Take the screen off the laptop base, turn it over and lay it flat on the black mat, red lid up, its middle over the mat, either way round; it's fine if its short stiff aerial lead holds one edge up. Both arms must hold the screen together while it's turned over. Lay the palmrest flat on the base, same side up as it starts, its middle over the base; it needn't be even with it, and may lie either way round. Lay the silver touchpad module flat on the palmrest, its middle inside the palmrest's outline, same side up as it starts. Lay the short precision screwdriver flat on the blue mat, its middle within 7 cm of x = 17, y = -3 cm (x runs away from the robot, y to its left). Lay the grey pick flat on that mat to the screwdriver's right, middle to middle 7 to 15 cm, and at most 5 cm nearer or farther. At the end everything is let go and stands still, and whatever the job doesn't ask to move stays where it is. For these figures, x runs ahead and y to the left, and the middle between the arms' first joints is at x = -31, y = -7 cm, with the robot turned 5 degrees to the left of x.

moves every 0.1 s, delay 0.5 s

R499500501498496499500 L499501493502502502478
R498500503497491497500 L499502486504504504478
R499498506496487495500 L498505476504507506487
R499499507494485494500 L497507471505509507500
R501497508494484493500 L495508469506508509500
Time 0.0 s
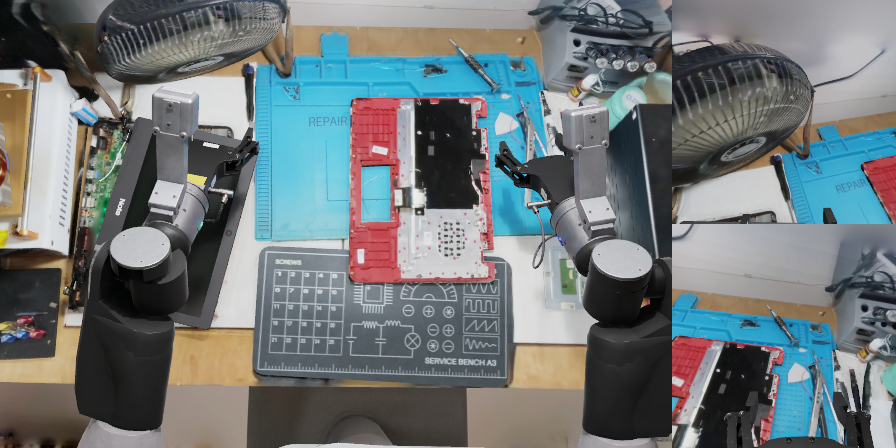C578 R566716326488561578599502513070e582704201 L461711329516559579598500481071e432700202

R501497509494484493500 L496509468505508509500
R501497509495484493500 L498508468505509508500e474464464
R501497509495484494500 L496508468505509508500e477461467
R501497508494484493500 L496509467505509508500
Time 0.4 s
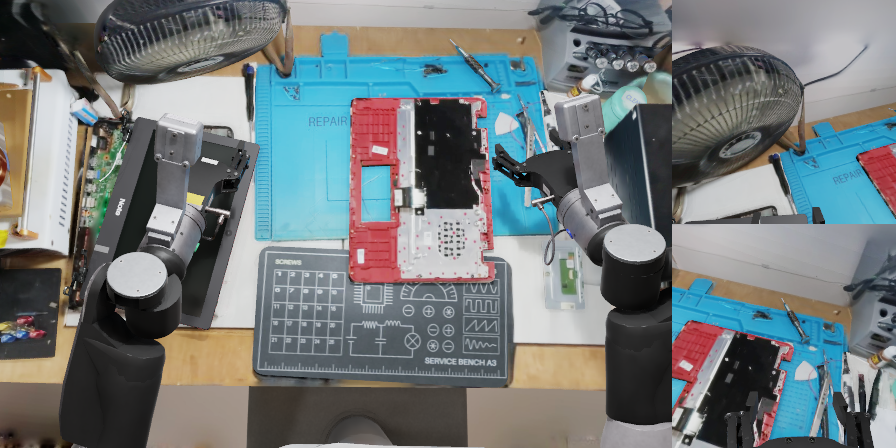C578 R564716327478567570595499531070e592700207 L460711322519553582596508473050e424695193

R502497509494485493500e531459535 L496509468505508508500
R501496510495484494500e526459534 L496509468505508508500
R504496510495484493500 L496509468505508508500
R503495510495485493500 L496510468505508508500
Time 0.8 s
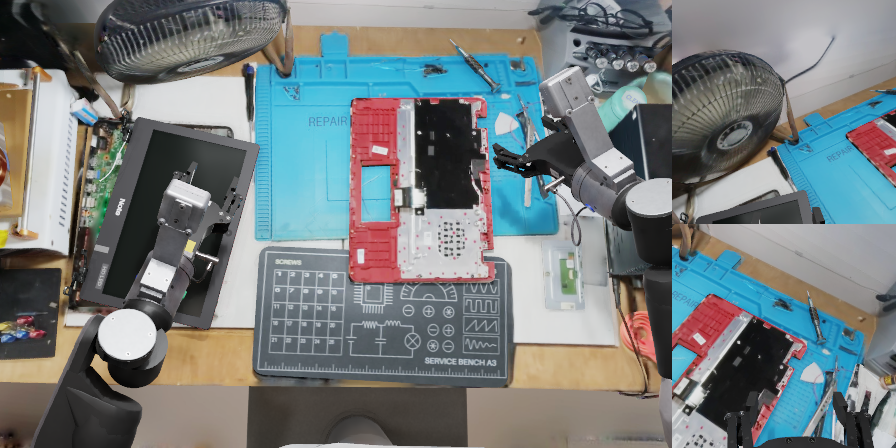C578 R562716329467575557584497553070e609689220 L458713310523547585590523463050e414682179

R502495510495485493500 L496510468505508508500
R501495511495484493500 L497510469505507509485
R500495511495484494500 L499509469505506509485
R498497511497485493500 L502508469505506509491
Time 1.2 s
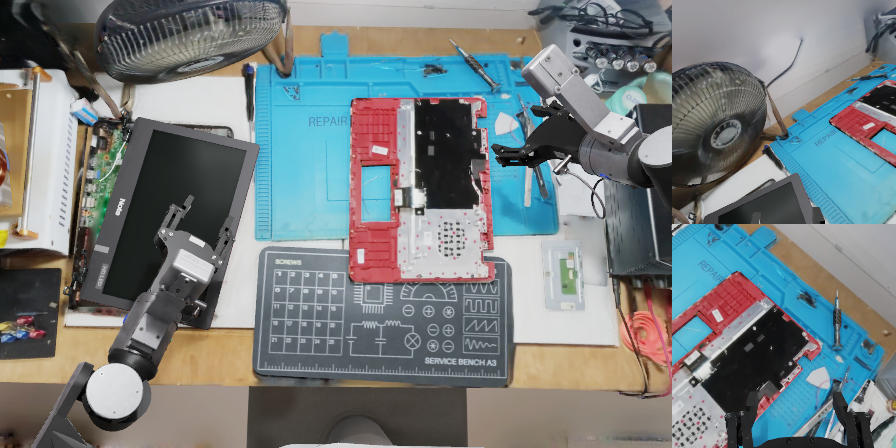C578 R561716331461583540569497573070e619675233 L457714298529540587582537456050e409667169

R498501510499486491500 L503508469506505509500
R497504509501486489500e491477523 L504508469506505509500
R497506509502486489500e492477521 L505509469505505509500
R499506510503486488500 L505508470505505509500
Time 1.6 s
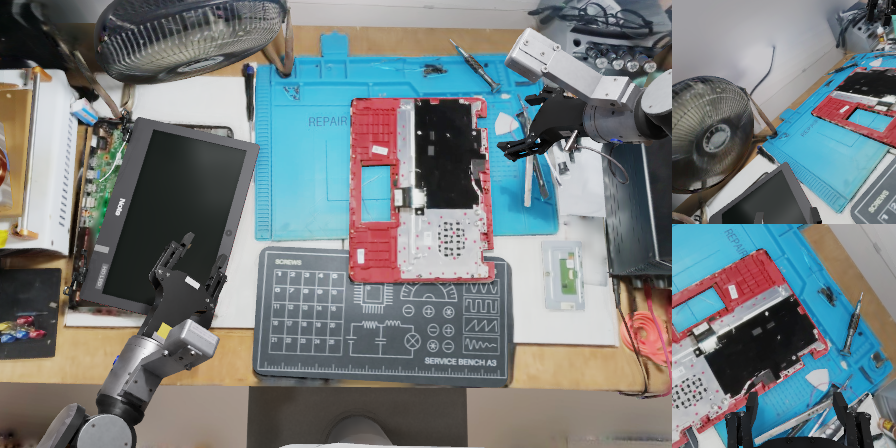C578 R561716333461589523549499587070e619664245 L456716286534535587571551452037e408657162

R498507509502486488500 L505508470506505508500e516492486
R495508507502486488500 L505508470506504508500e518493485
R496508508502486489500e487482517 L503508470506503509500
R496507507502486489500e487480517 L505507470506505509500
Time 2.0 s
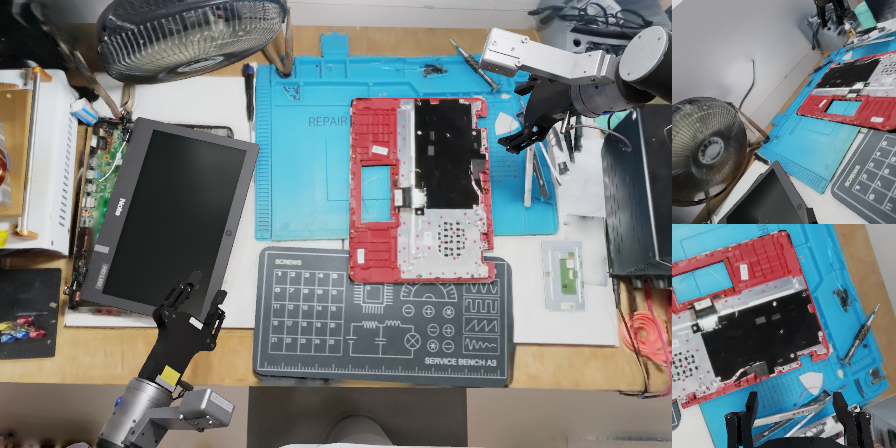C578 R561718336471594515529494595070e615657254 L458718274537530588558566453036e411650158

R500506510503486487500 L505507470506505509500
R497506509503485488500 L505507470506505509500
R496508507502486488500 L505507470506505509500
R497508507502486489500e483485513 L505507470506505509500e512495492
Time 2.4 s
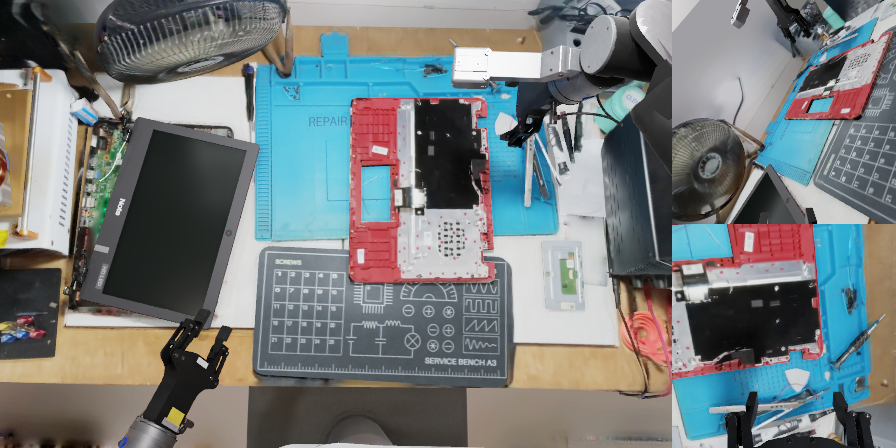C578 R559722339484598513507488599070e610652262 L460720263540525588545578457036e415647153

R496509507502486489500e483483513 L504508470506504509500e512496493
R500507510503486487500 L503507471506504509500
R498507509503486488500 L505507471506505509500
R496508507502486488500 L506509472506505509500
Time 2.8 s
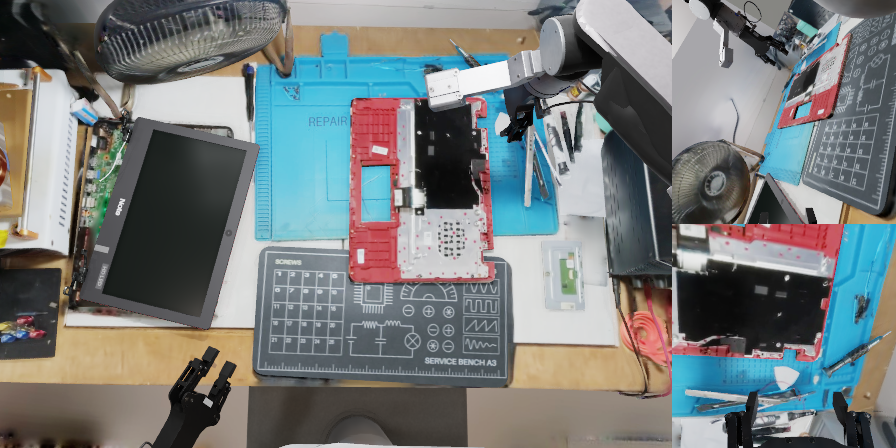C578 R559725343499599515484486598070e604647268 L462722250545521587530588463036e418644151

R497508507502486488500e480490510 L506512473506504509500
R496508507502486489500e480488509 L508519479507504508500
R499505509503487489500 L508524485507504506500
R499503506502491492500 L506519493505502504500
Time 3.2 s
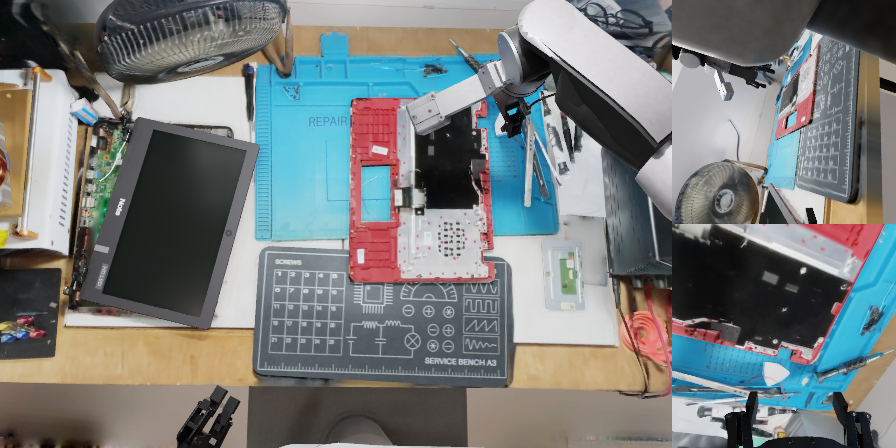C578 R558729346512598518462488592070e597643272 L464724238549518585515595472036e421643149

R498504504501494495500 L505516496504501503500
R499503504501494495500 L505514496504501503500
R499503503501495496500e490492504 L504514496503501503500
R499503502501496497500e490490503 L504511497503501502500
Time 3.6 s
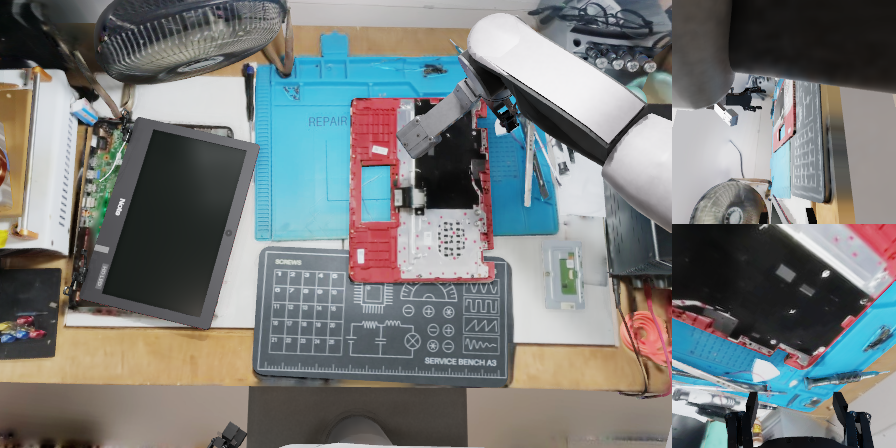C578 R558733349524594524443493582070e591641276 L467731229553515583502598481036e423647148

R501499504501496496500 L504509498502501502500e497510505
R500500503501497497500 L503507499502501501500e496508505
R500501503501498498500 L503506498502501501500
R500501502500498498500 L502507498
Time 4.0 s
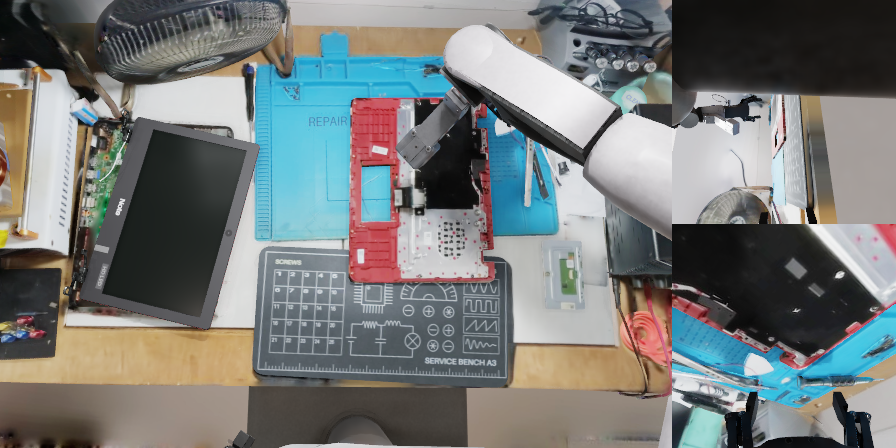C578 R556735349527592527436496577070e587640277 L469737227554513583498599487036e425654150

R499501502500497498500 L502507498501501501500
R499501501500497498500e493493502 L502505499
Re494493502 L501502500
R501498502
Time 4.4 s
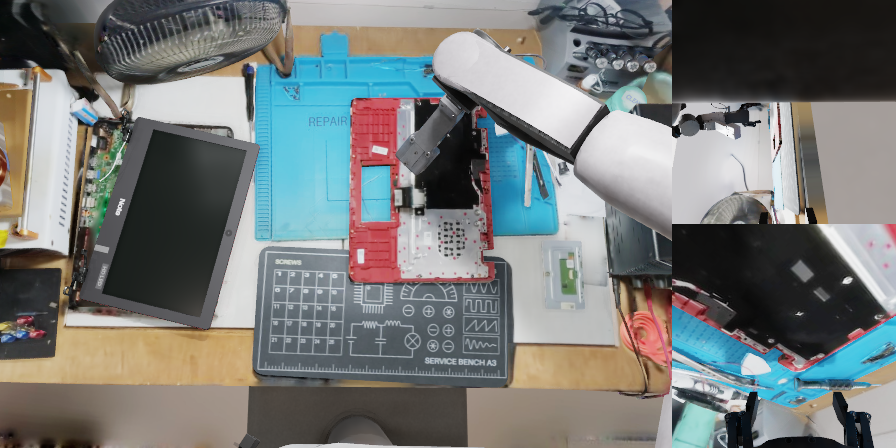C578 R557735351530591529433498574070e585638278 L470740226555511583495599490036e425658151

hold
hold
hold
R500509501
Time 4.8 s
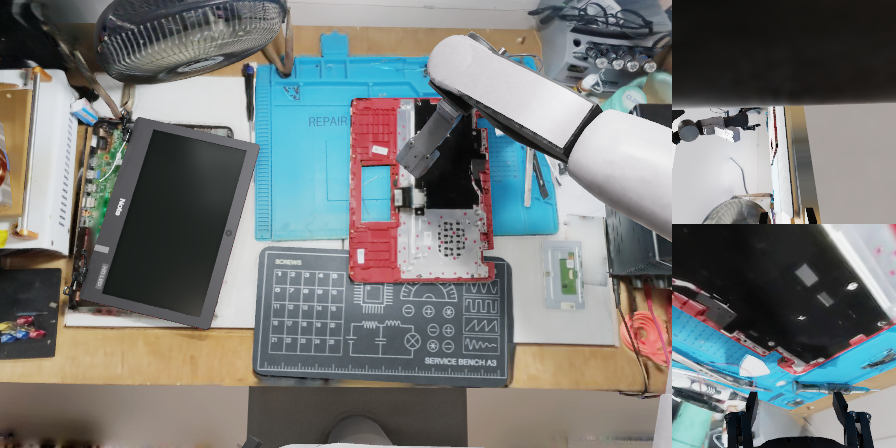C578 R557736351531590530430500572070e583637278 L471742225556511582495599490036e425659151

R500518502
R500523500
R500523499500501499500
R498518497
R496513494
R491506492500499500500
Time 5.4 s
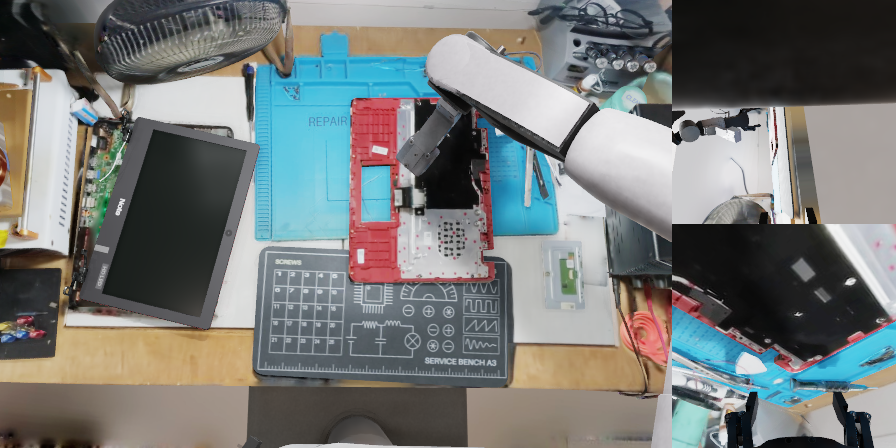C578 R557738352531590531430499572070e582638279 L471742225556511582495599491036e425660151

R487503490499498501500
R479501487498495502500
R473502483497493502500
R471502479497493503500
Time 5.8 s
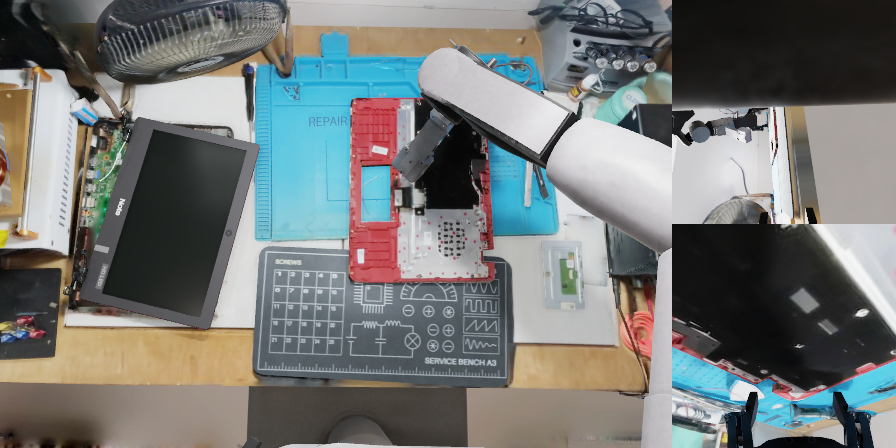C578 R556745351532590530431500573070e579642279 L471742225556511582495599491036e425660151

R471502476496493503500
R474502473496494503500e498493501
R477503471496495503500
R481503470496496502500
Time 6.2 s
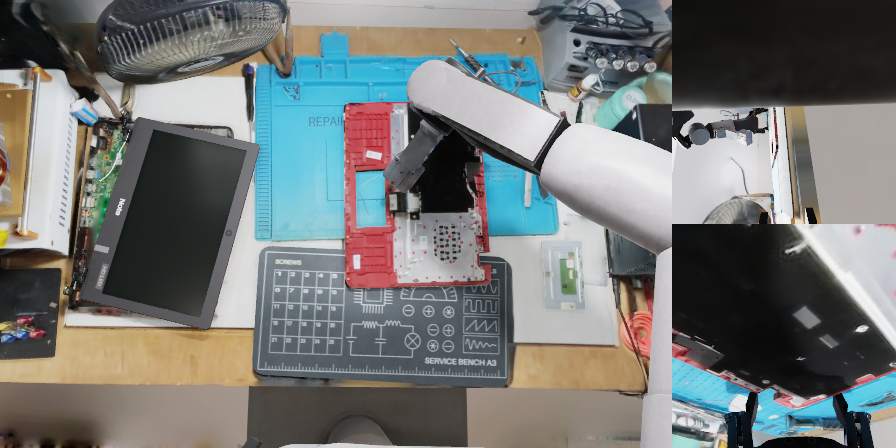C578 R549745347529590531427500569071e579642279 L471742225556511582495599491036e425660151

R484503467495498502500
R488503465495499503500
R491503464495500503500
R495503464495501502500
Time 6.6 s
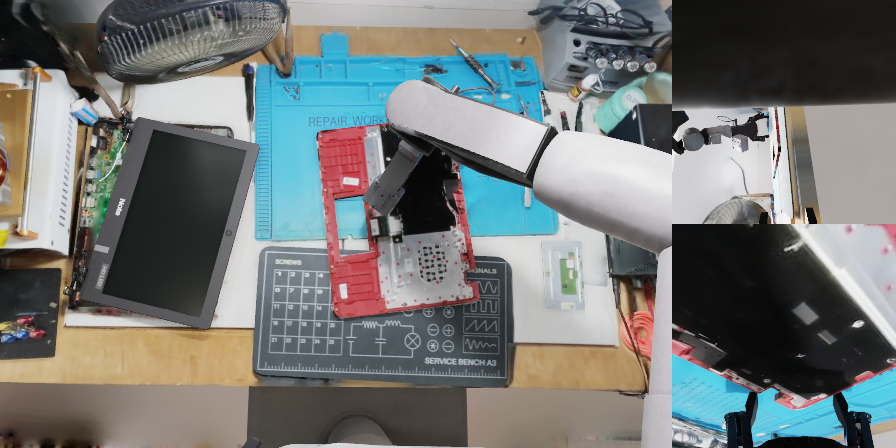C578 R539745339523593530422499563071e579640279 L471742225556511582495599491036e425660151

R497502463495502502500
R500502463496503502500
R502502468496503502500
R501502478497502501500
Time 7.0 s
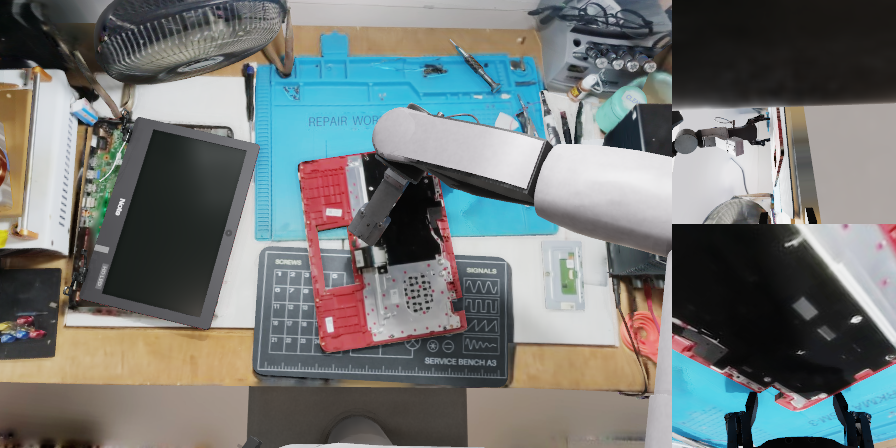C578 R533745327519595526422499562071e581639279 L471742225556511582495599491036e425660151

R501501482498502501500e502495500
R501502481498502501500e502494500
R503501484498501500500
R502501487498501501500
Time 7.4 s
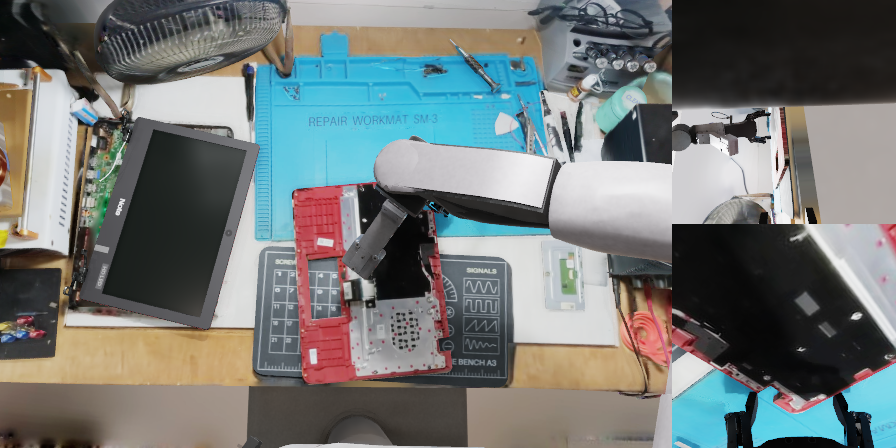C578 R532746314516597520424499565071e584638278 L471742225556511582495599491036e425660151

R502501489
R501501492
R501501492499501500500
R501501491
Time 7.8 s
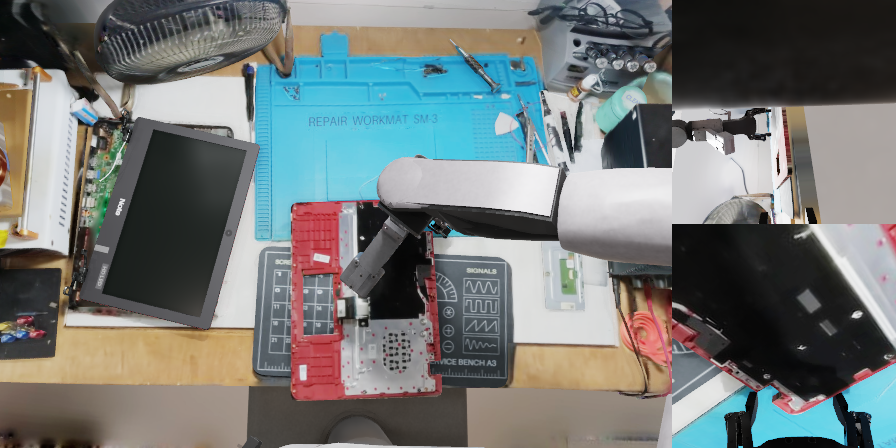C578 R531746308515597518426499567071e586637278 L471742225556511582495599491036e425660151

R501502490498502500500
R500502490
R501502493
R501502494
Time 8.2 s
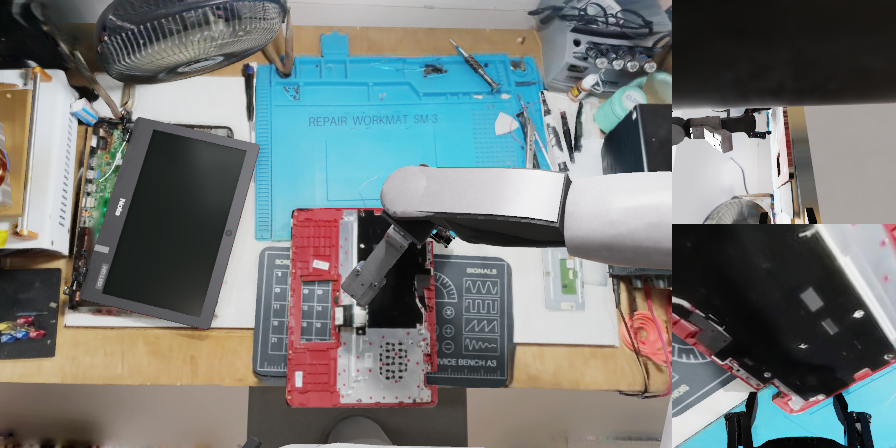C578 R532746305515597517427499568071e587637277 L471742225556511582495599491036e425660151

R501502496
R501502496
R501502496
R501502496
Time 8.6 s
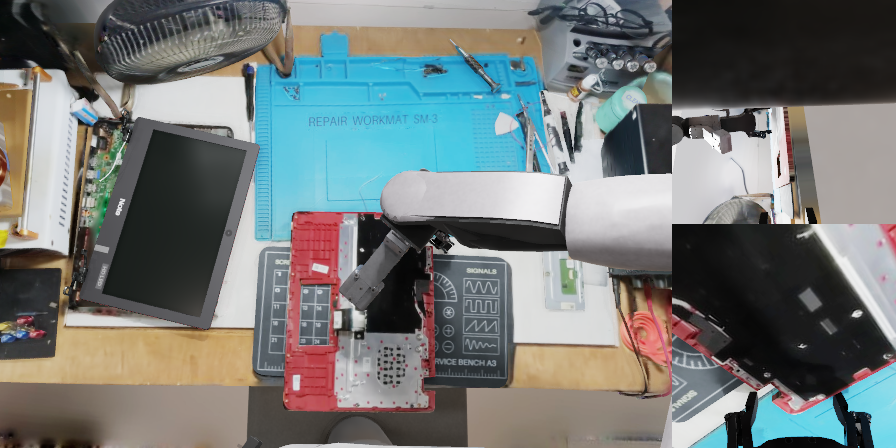C578 R531745303515598516428499569071e588637277 L471742225556511582495599491036e425660151

R501502496
R501501496
R501501497
R501501497
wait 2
R502493502
R503485503
R496478507502498504460
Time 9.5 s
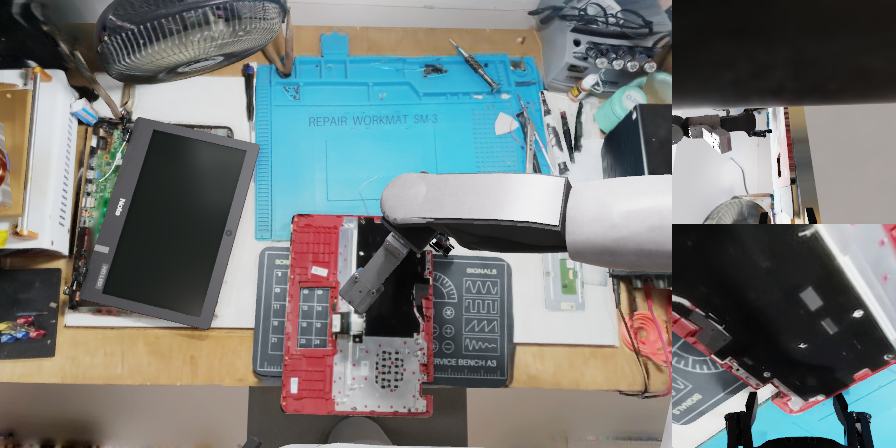C578 R532746302515598515428500569071e588637277 L471742225556511582495599491036e425660151

R489474510503496507460
R479477508504494511470 L506502505502501500500
R471482507505492514489 L511504510503501499500
R469485504504490515500 L515505516503501498500
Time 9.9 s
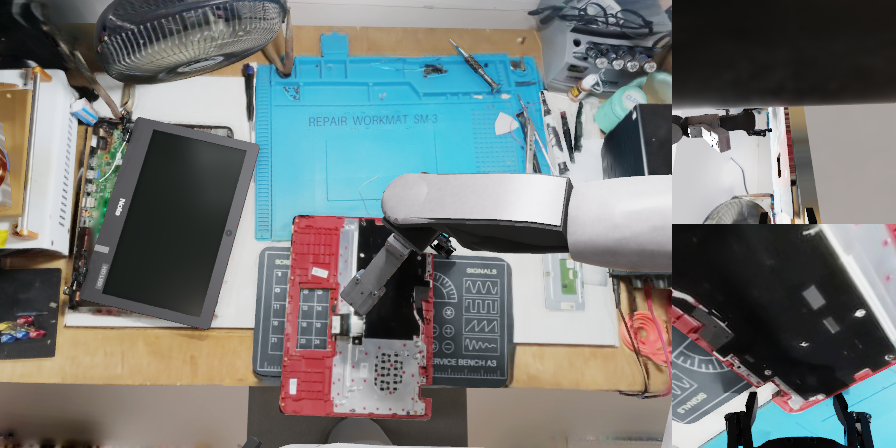C578 R533744300516598513428502569071e589636277 L471742225556511582495599491036e425660151

R469485504504490515500 L518506517504501498500
R470485504504491514500 L517506517503501498500
R469485503504491514500 L516505517502501498500e499517511
R468488503504491515500 L513503516e497512509
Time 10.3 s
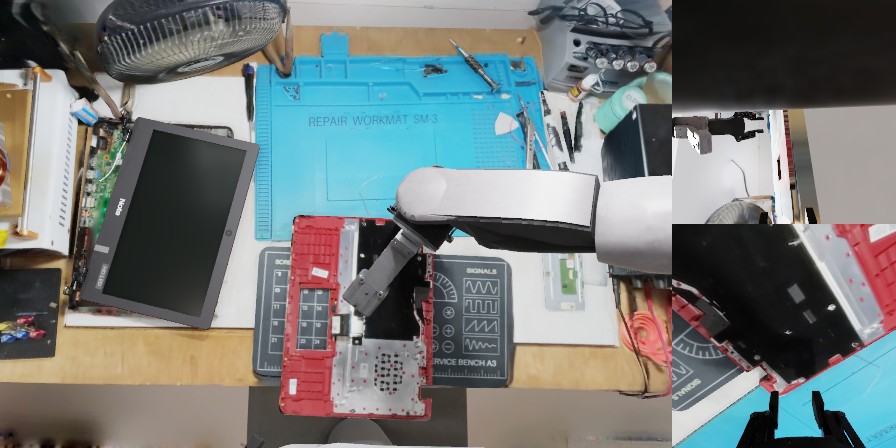C578 R525737302500598518422489562028e594633275 L473743227557509582495600493036e426662152

R468490503504491515500 L511502515
R467496503504491515500 L509500514
R465501503504491515500 L509499514
R465506502503492514500 L507500511
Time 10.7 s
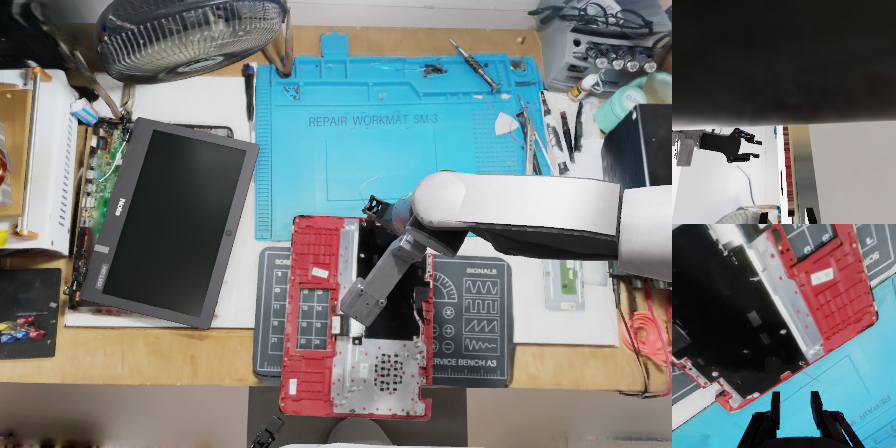C578 R512732302477595521418470549028e598634273 L480745233558504582498600497036e429669155

R464507502503491514500 L505500508
R477504503502495508500 L503500504
R478504503502495508500e494517500 L502499501500500500464
R467503503504492513500e490522500 L501500500500500500464
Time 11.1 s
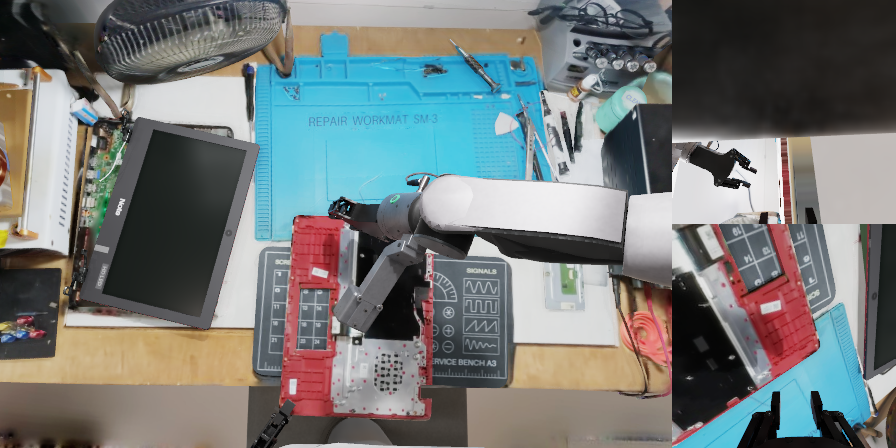C578 R498731302454586521421450535028e599638272 L484746239558504581498600497036e429672157

R478504502502496509500 L501500500500500500478
R480504502502496507500 L500501500500500500493
R473502504503493510500 L500501500500500500493e495500502
R476504503502494509500 L500501500500500500493e495500502
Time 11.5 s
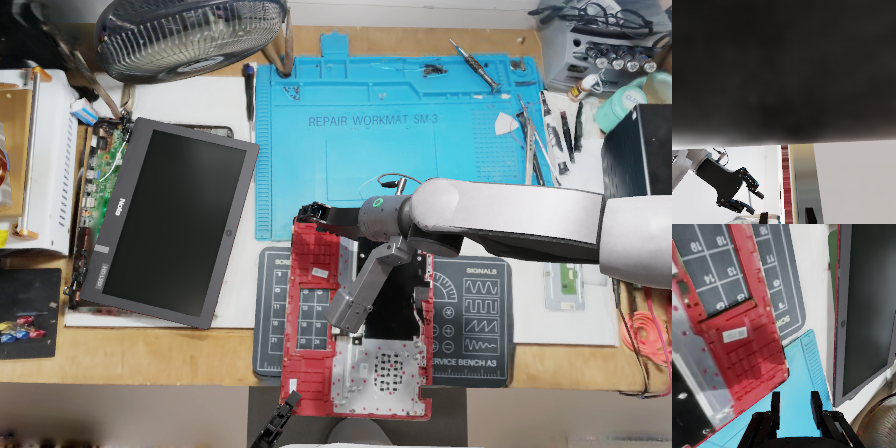C578 R487733302439578518426437524028e596645273 L485746240558503581498600497022e429673157

R481503504502496507500
R483502504502497506500
R485501503502497506500
R488500503502498505500
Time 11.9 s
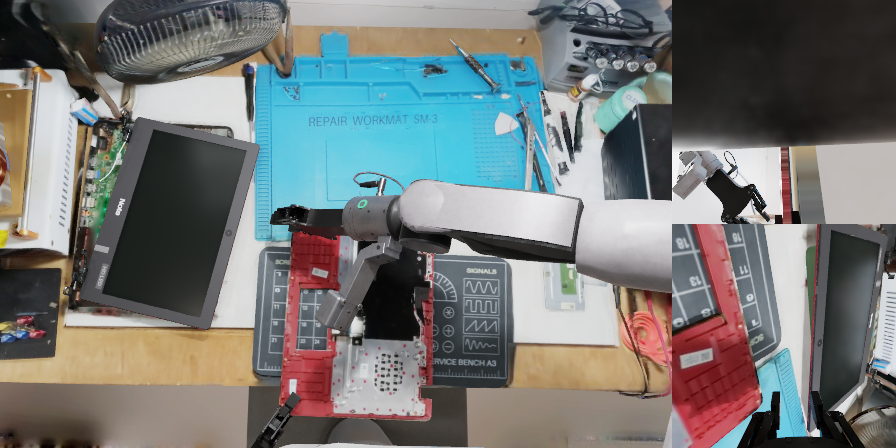C578 R477735302428568513434426515028e593651273 L486745241558503581498600498007e429673157

R491500504502498504500
R491499503502498503500
R492499504501499503500
R492498503501498503500
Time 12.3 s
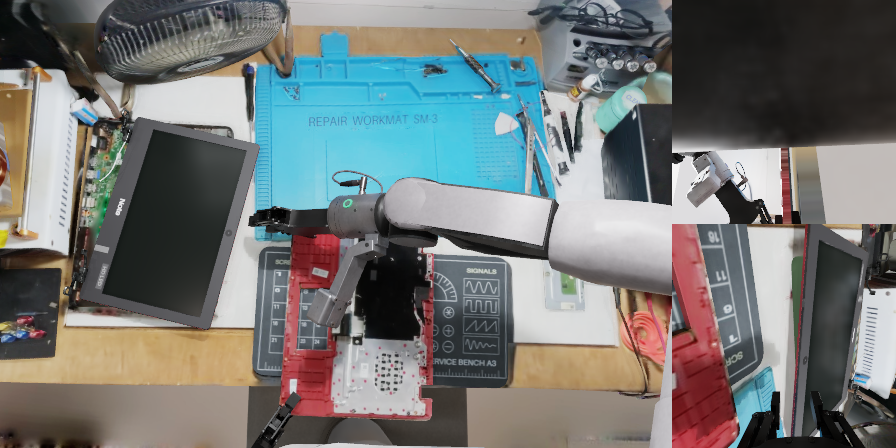C578 R470737302421560510440420510028e588656273 L486745241558502581498600498007e429673158

R492499504502499503500
R493498504502499503500
R497498503
R499498505
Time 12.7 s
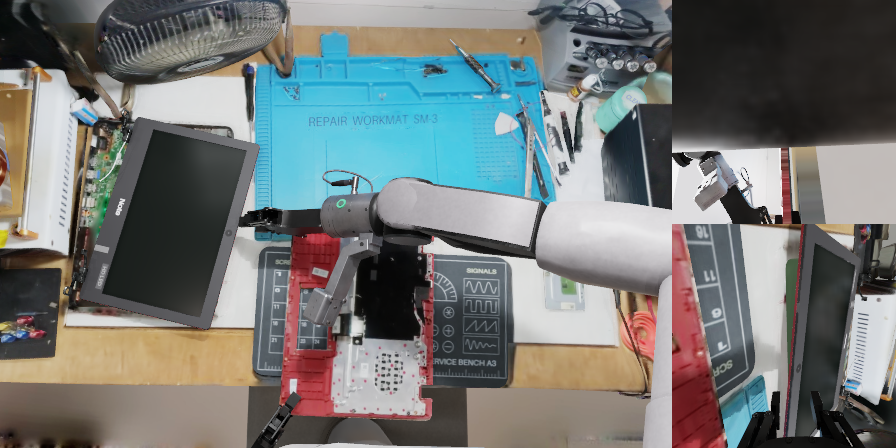C578 R466738302418557509444418507028e585658273 L486745241558502581498600498007e428673158

R499497504
R499497504
R499497504
R499497503
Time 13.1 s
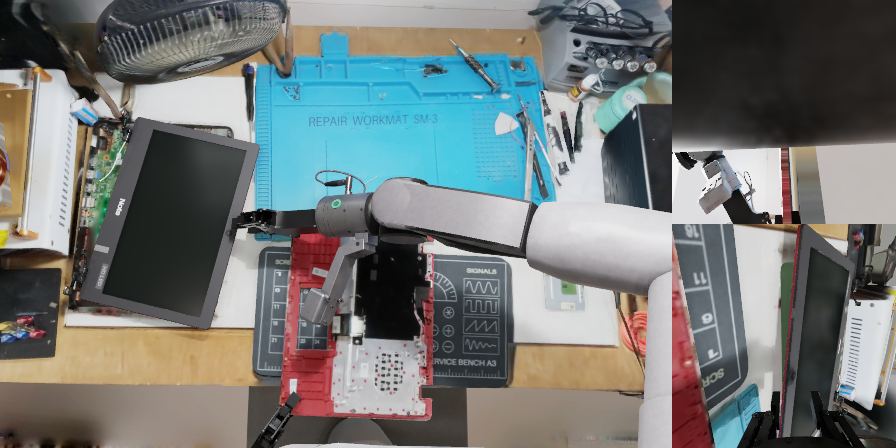C578 R465738302416554507446416505028e584659273 L486745241558502581498600498007e428673158

R499498503
R499498502
R500499502
R500499501
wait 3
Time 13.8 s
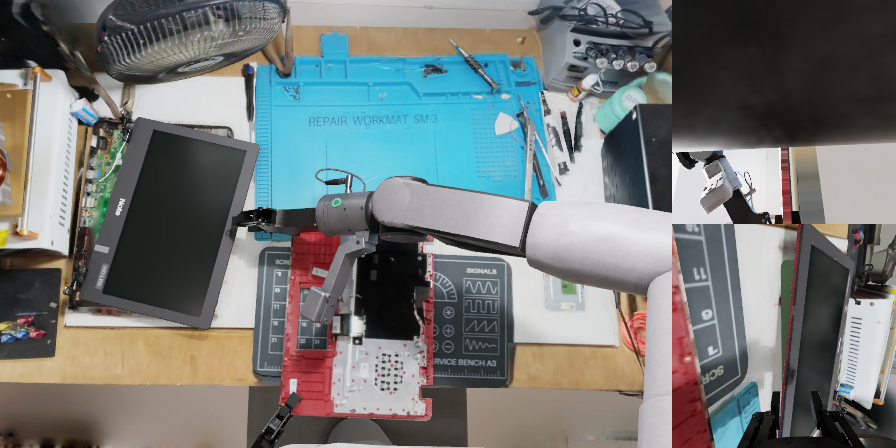C578 R465738302416554508446416505028e583659274 L486745241558502581498600498007e428673158

hold
R497506501
R494511501
R493514499499500499500
R494513497
R492509498
R490506498
R490502498
R491501498499500501500
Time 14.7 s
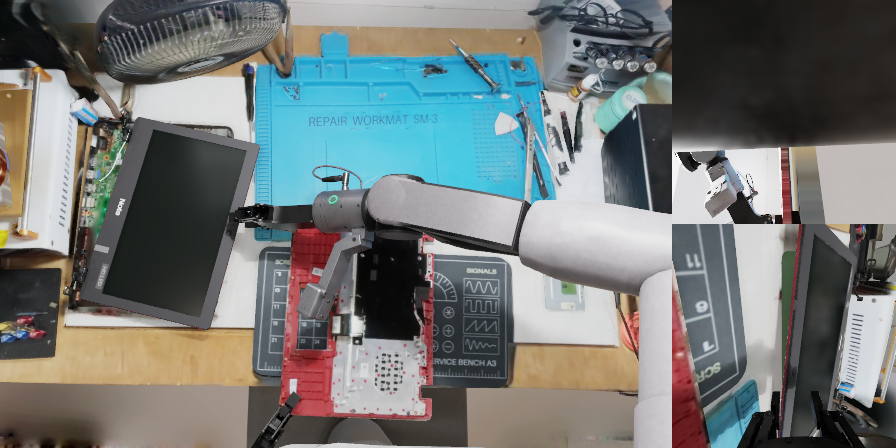C578 R463740304416554509446416505028e581661274 L486745241558502581498600498007e428673158

R495493498499501508500
R497484498499501514500
R501481499499500516500
R501480499499500518500
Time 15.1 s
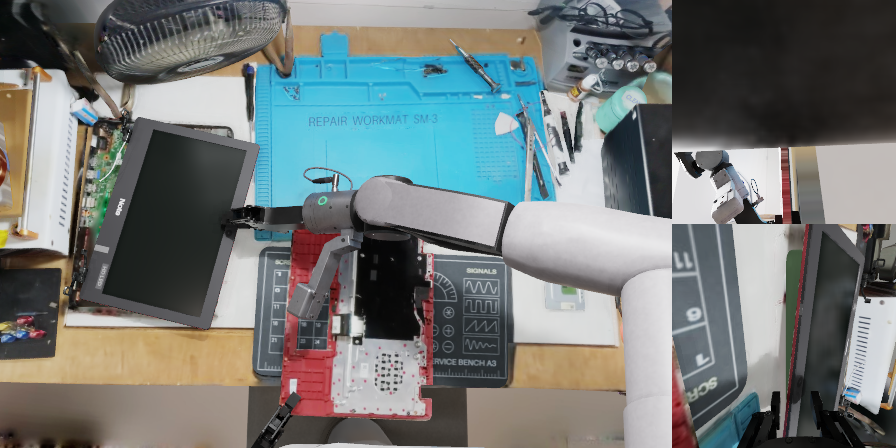C578 R459743304417555508446416505028e578663273 L486745241558502581498600498007e428673158

R499484500499501516500
R498488500499501514500
R491494500499501509500
R486501500
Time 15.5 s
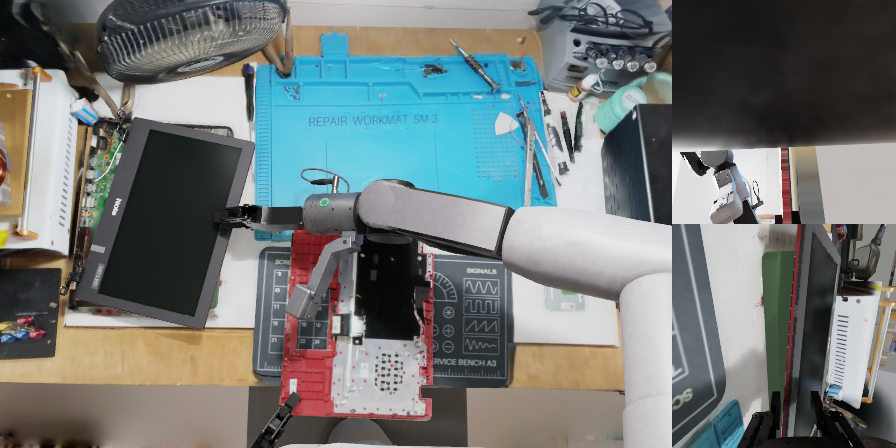C578 R458737304409540508460408505028e579665272 L486745241558502581498600498007e428673158

R486501498500500501473
R489502499500500501473
R495505499500500501486
R498505498500500501493
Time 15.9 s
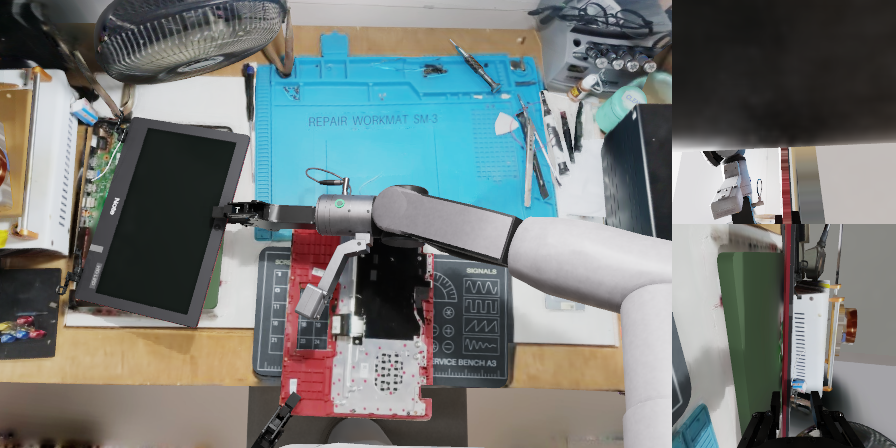C578 R457732305403522510478402505028e579669270 L486745241558502581498600498007e428673158

R500504498499499500494
R500504498499499500494
R499503498e501506496
R499502498e502506496 Le495499502
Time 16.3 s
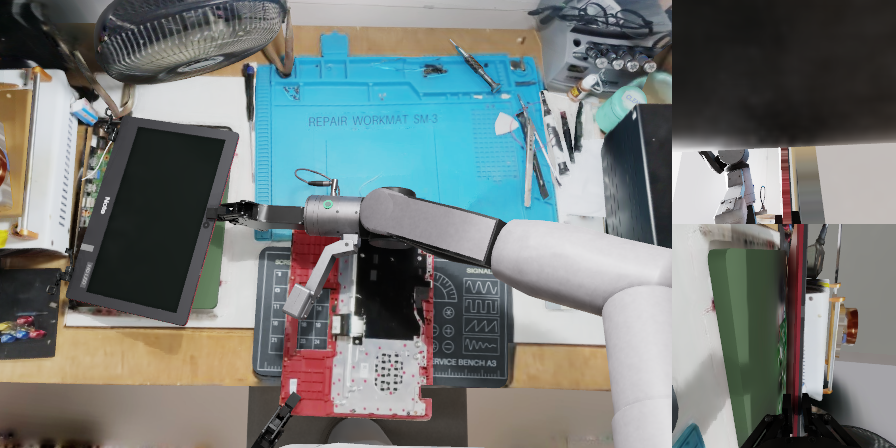C578 R453733305403521510479402504008e575671269 L486745241558502581498600498007e428673158

R504493496 L500495500e493495500
R508485495 L500490500
R511476496 L501484500
R512468498 L501481500
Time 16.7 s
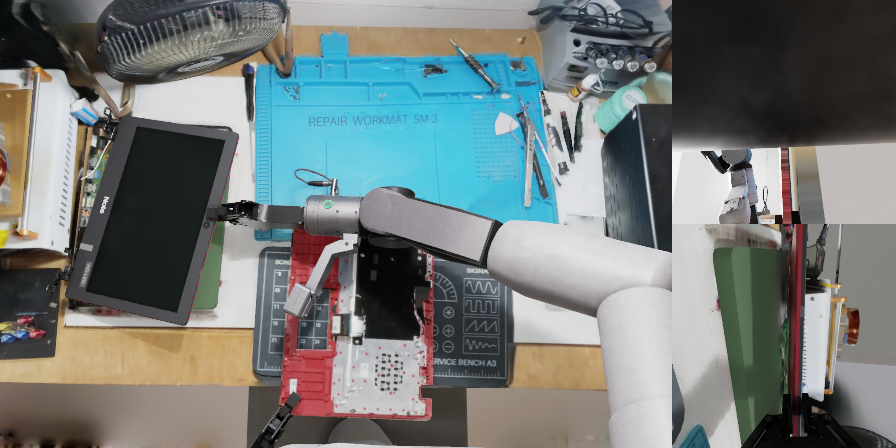C578 R453734305403521509480402504008e575672269 L486745241558502581498600498007e428673158

R509471499 L500483501
R506478500 L500485502
R502488500 L500489503
R500493501 L501492503
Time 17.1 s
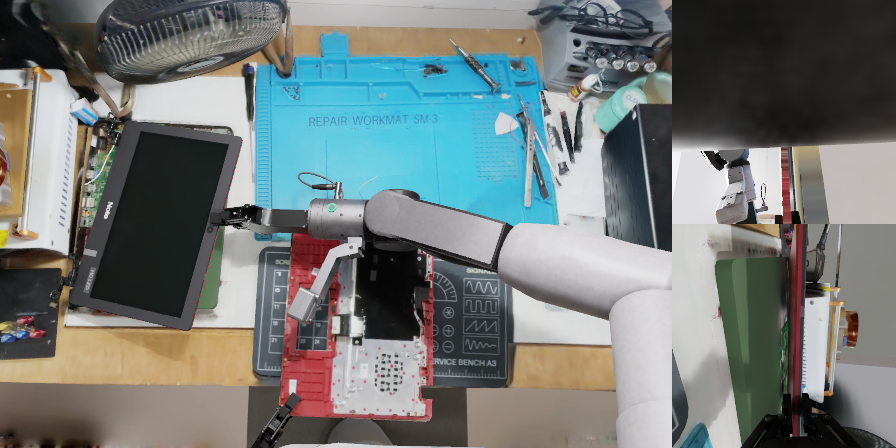C578 R456730303403522509478403505008e580671268 L486743240558504581498600497007e426671158

R499495501 L501493503
R499495501 L501493503
R498496501 L500493503
R498496501 L500493503
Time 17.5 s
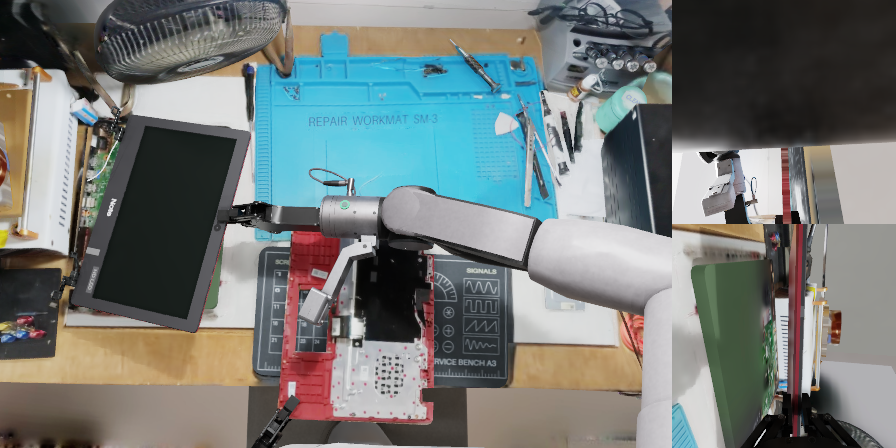C578 R459723302403522509479402505008e586667269 L486740240558505581497600496007e425668156

R499496500 L501495502
R499497500 L501497501
L500498501
hold
hold
